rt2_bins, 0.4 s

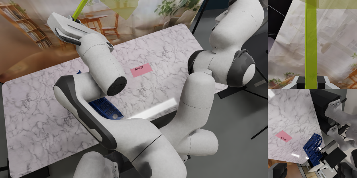R 398 -607 436, -11 82 -57, -80 27 53, 70. L 508 25 630, 98 19 4, 14 -57 -81, 14. Camera 81 -16 986, 33 -14 -93, -38 -92 0

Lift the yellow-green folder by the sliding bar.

0 128 128 128 128 128 128 26 115 113 87 125 152 108 255
